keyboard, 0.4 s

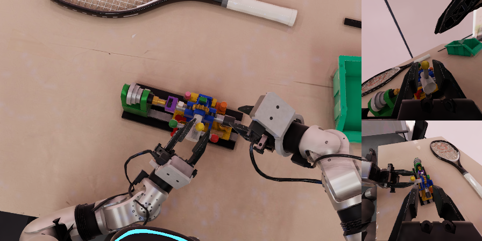R 102 745 219, -72 52 46, 52 -3 85, 27. L 34 793 212, 59 -18 79, 79 31 -52, 27. Camera 936, 0 96 28, 100 0 0

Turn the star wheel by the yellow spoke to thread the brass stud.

L> d1 w1 x8
